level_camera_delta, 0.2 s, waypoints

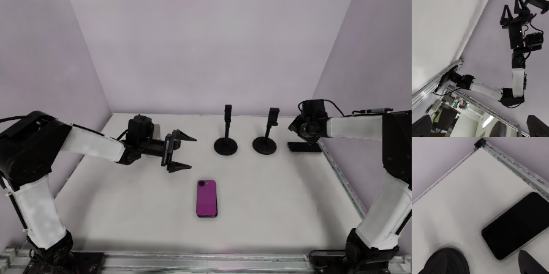R 413 533 654, 25 65 72, 77 33 -55, 70. L -50 490 475, 98 18 -5, 18 -86 48, 94. Camera 661, 0 66 75, 100 -1 0

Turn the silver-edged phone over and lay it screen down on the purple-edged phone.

R517513495480526503501 L500500500500500500499
